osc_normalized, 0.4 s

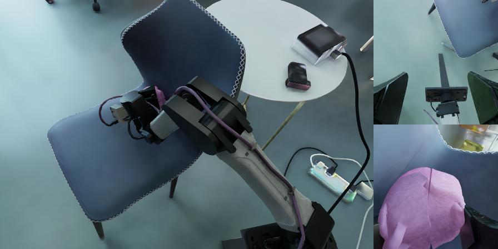R 522 -27 498, 88 -1 -48, 48 14 87, 64. L 280 332 899, 45 -1 -89, 0 -100 1, 87. Camera 31 -6 1162, 47 -16 -87, -19 -98 8

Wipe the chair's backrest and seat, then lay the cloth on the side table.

[-0.382, -0.249, 0.006, 0.078, 0.040, -0.207, -0.33, 0.000, 0.000, 0.000, 0.000, 0.000, 0.000, -1.00]
